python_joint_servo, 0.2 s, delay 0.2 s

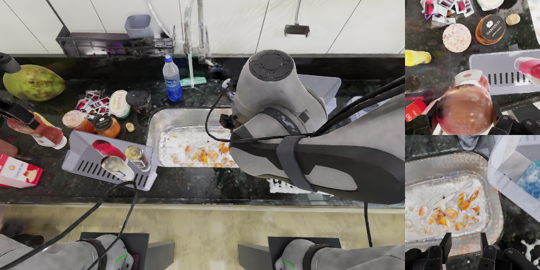R joints 16 -12 13 -157 -10 154 47, 390 -113 310, 21 -3 -98, -17 -99 -1, 44. L joints -18 -34 44 -145 25 116 26, 347 509 419, 0 -2 -100, -29 -96 2, 69. Camera 74 -3 863, 47 2 -88, 2 -100 -1
right.servo_j([0.279, -0.213, 0.231, -2.735, -0.176, 2.687, 0.822])
right.gripper.move(0.044)
left.servo_j([-0.307, -0.595, 0.774, -2.534, 0.437, 2.030, 0.448])
left.gripper.move(0.069)

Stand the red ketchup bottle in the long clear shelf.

left.servo_j([-0.252, -0.744, 0.625, -2.664, 0.451, 1.977, 0.300])
left.gripper.move(0.029)
